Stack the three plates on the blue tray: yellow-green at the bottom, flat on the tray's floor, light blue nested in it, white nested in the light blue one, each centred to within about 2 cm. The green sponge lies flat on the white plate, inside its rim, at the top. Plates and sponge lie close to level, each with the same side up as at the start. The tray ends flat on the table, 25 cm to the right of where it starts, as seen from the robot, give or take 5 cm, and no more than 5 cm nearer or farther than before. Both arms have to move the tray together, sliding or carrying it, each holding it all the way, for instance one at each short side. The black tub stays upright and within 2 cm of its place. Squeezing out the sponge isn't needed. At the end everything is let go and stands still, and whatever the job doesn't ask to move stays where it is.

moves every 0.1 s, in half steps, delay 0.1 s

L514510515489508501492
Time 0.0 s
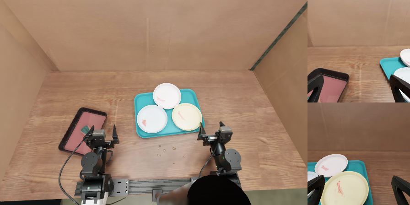C560 R567661317494507600600502506094 L443662314494509599600504505095

L526518531477516502492
L537530543466524503487
L549514547468532504491
L555496550473536503487
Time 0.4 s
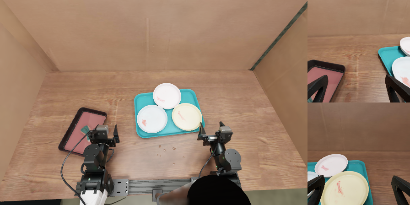C560 R567661317494507600600502506094 L445670318499526597600505500081

L558492552473538503491
L559494554473538503486
L560492557473538503490
L558498558473538503487
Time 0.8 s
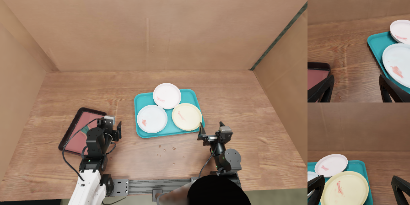C560 R567661317494507600600502506094 L453675326516549585598503480061

L557498560475538502491
L557498560475538502487
L560496559475538502491
L560496562476538500487
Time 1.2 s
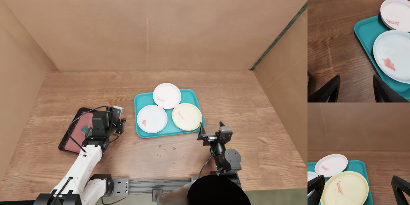C560 R567661317494507600600502506094 L460681334528568568593497464044

L559498564474538499491
L557500562474538499487
L557500565476538498490
L557502565476538498493
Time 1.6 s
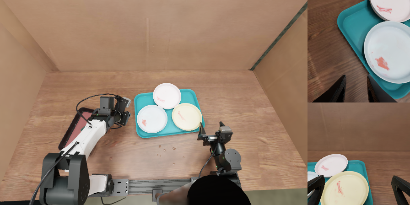C560 R567661317494507600600502506094 L466685340535580548587490453029

L557506565476538498500
L556512561477538496500
L554516560477536496500
L542506544488528495500
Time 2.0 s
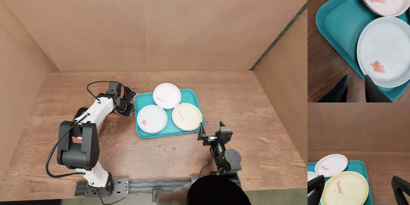C560 R567661317494507600600502506094 L473690348541589520578477441024

L537510540491526495500
L532510533488524495500
L532516536487524494500
L528512526492518493500
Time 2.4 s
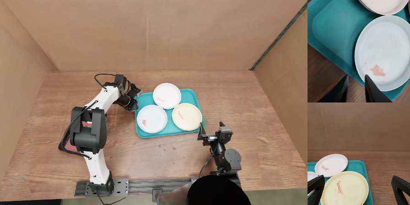C560 R567661317494507600600502506094 L476692352542590508572472437024

L524510524495516493500
L523506520495514493500
L523510520495514493500
L523514517494512495500
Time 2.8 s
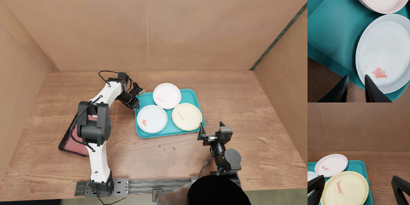C560 R567661317494507600600502506094 L478695354542591499568468434024

L521514515494512495500
L520512517494512495500
L520512517495512493500
L518506516500508494500
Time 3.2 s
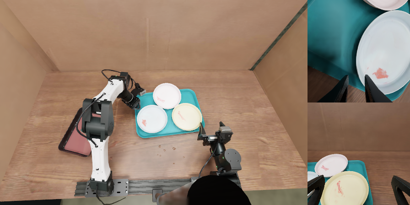C560 R567661317494507600600502506094 L478698355542591492565464433024

L518502513501506493500
L518498510502504494500
L516498509502504494500
L516500509501504493500
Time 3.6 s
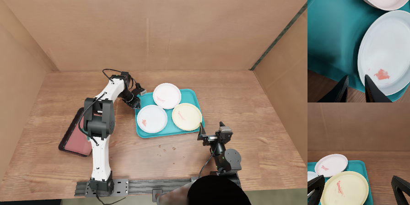C560 R567661317494507600600502506094 L479698355542590491564464432024

L515500507501504493500
L513500506501502496500
L509500502
L505498504
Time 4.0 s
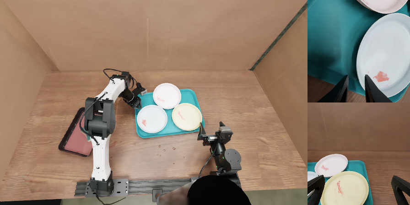C560 R567661317494507600600502506094 L480698356543590491562463431024

L502498504
hold
hold
hold
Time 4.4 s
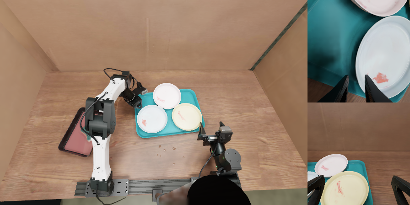C560 R567661317494507600600502506094 L481698357544589491562463431024

R495506515494498500495 L510520501500500497500
R491512532487496502495 L521540500
R488520542480494501491 L528552495
R485518545479492503494 L531558482493500499500
R481496550486490504491 L520544477490498499500
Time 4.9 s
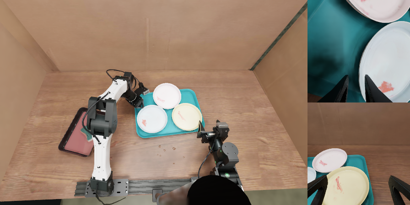C560 R566669322493520598600503507084 L485703359545589494560464428024

R479478555490490505494 L507528480490496499500
R477476557491490508491 L499516483493496499500
R476476559491490508494 L496512486494496500500
R473474562492488509491 L495512485493496502500
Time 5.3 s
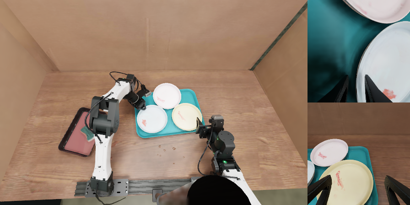C560 R564673330489533594599505509073 L486705358546589492560463429024

R474472564493488508494 L496510486493496502500
R472474566493488508491 L495506490496496502476
R472476566492488509494 L495502493497496500476
R472474566492488509491 L494496498500498500494
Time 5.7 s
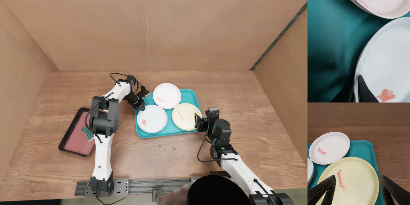C560 R562676337485543589599508512063 L486707356546588491561461431006

R472480566491488508494 L494494498499500502495
R472484566488488508491 L494494498500500503495
R472484566488488508494 L496494499502500501495
R471484567491488508491 L491472492
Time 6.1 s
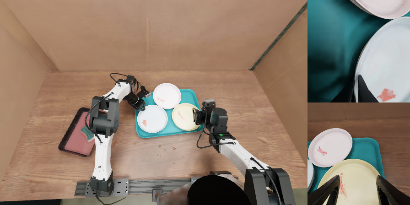C560 R560678345480552583598512515051 L486707356546588490561461431006

R471484567491488508494 L484448481499500504495
R471488567488488508491 L487420484
R471486567489488509494 L490394499509500505495
R470484569491488508491 L516392512516488503495
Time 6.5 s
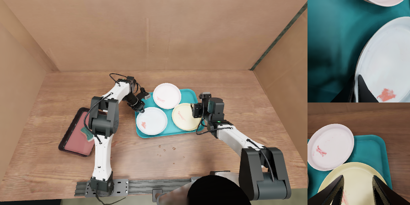C560 R557681354476561575597517518040 L485704351545588484561457434006

R471488567491488508494 L543398521519476503495
R470488569489488506492 L564424508513462503495
R470490569489488506494 L580454490507456504495
R468490570489488506493 L579476478500450503495
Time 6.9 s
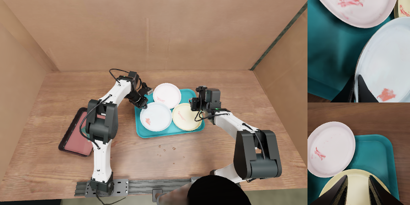C560 R555684362472569567596521519029 L492694353545589495568462438006

R467490569489486506500 L575484477497444503495
R468494568489486506500 L571480482497442503495
R468496568491486508500 L570476486499440504495
R468502565489486506500 L570474489500440503495
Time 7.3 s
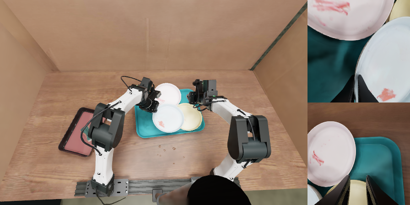C560 R553687371468576556595526519024 L507696348544590504581462456006

R468506562488484508500 L569474491502440501495
R472498547495488506500 L541472498503454503495
R475498542498488506500 L534472500503456503495
R477500536498488506500 L534470506507460501495
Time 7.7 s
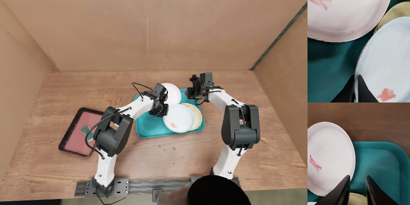C560 R551691377464581547593530520024 L519698344541590511589462476006

R477502539498488506500 L535470509509460502495
R480500530498490506500 L527470505509470502495
R481498526499492504500 L522470508509474502495
R483496525502492504500 L518470513510476501495
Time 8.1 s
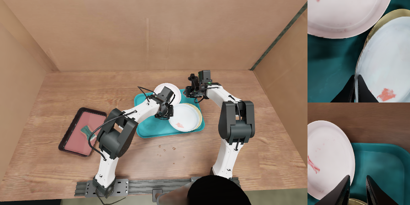C560 R549694380462583541592532521024 L524698343538591516592463490006

R483498525502492504500 L519470514510478501495
R483500523500492506500 L519472514511482499495
R485498521500492506500 L520472517511484499495
R486496522502494504500 L518474516511484499495
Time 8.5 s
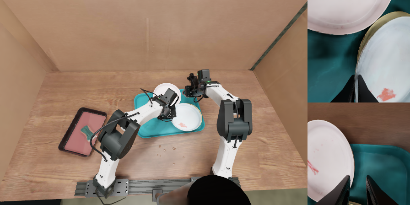C560 R549696381461583539592534521024 L527698342536591519593464498006

R486496522502494504500 L518474516510484501495
R486496522502494504500 L518476516510486501495
R486494519503494503500 L513476519510490501495
R487490518505494504500 L510474522510494501495
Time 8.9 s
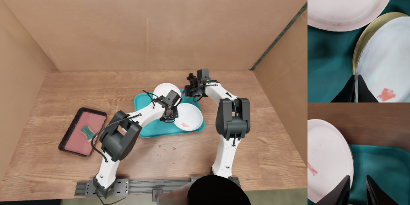C560 R548697382460584537592534521024 L529698341535591521593464503006

R488488516505496504500 L508474525511496499495
R488488516505496504500 L509474523511496499495
R488488516505496504500 L507476522510496501495
R490490512503496503500 L507476522511496499495
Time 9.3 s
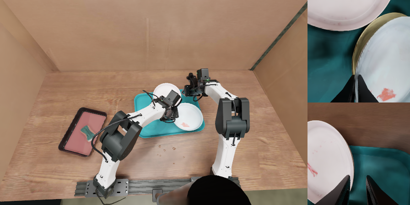C560 R548697383459584537591535522024 L529698341534591522593464504006

R492496506 L507478519510498501495
R495500503 L504486511507500501495
R496500499 L505490507
L502496501
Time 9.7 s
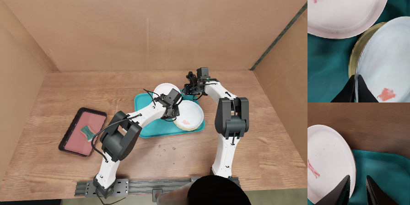C560 R547696384458583537591535523024 L530696344534590526593464504006

hold
hold
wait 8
L500512500500500497495
L503526500501500496495
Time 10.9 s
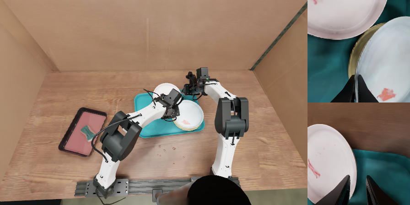C560 R547696384458583537590536524024 L531695344534590527593464503006

R496494507502500501500 L497540495
R492488512503500503500 L487558484495500503495
R484508513 L486556480492500503495
R478536507 L484550478490500505495
